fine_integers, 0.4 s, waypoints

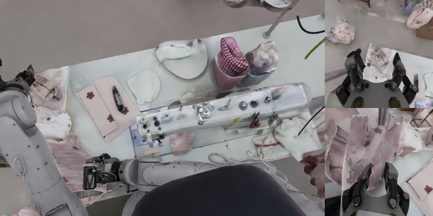R 251 273 51, 25 85 -46, 97 -22 10, 36. L 578 412 201, 74 20 -64, 26 -97 0, 84. Camera 211 25 1006, 20 -4 -98, -22 -98 0
25148,27335,5126,-17373,-14734,-11611,3620,57786,41202,20065,-27276,-3625,-12702,8378

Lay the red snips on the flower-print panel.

24397,27777,4669,-16921,-15171,-11171,3606,57765,41207,20015,-27287,-3640,-12701,8522
